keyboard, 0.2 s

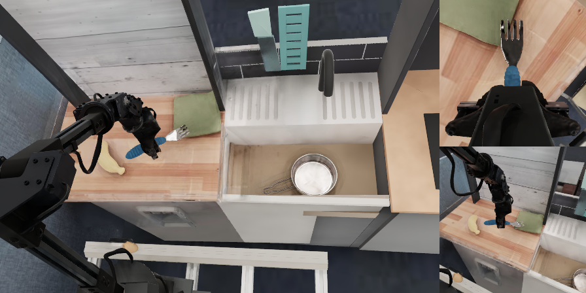R -257 638 308, 0 100 -1, 46 -1 -89, 21. Camera 802, -16 90 41, 98 18 0

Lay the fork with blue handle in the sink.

> d29 r1 w2 x21
